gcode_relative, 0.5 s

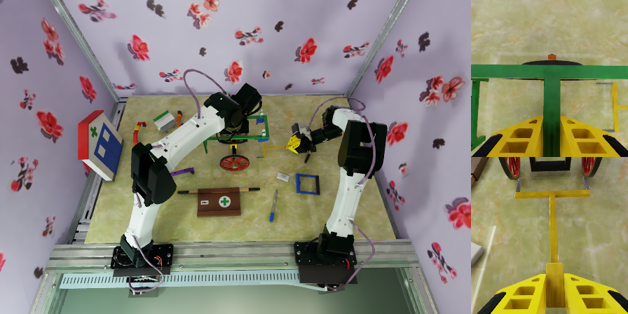R 405 -240 55, -2 82 -57, 100 2 0, 14. L 403 -2 189, 50 0 -86, 2 -100 1, 12. Camera -106 -5 847, 50 -1 -86, -1 -100 0

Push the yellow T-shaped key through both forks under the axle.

T1 G91 G1 X-1.0 Y-0.2 Z1.1 A-0.2 B0.0 C-0.1 S0.0
T2 G91 G1 X0.4 Y-0.3 Z0.5 A0.0 B0.0 C0.0 S0.0
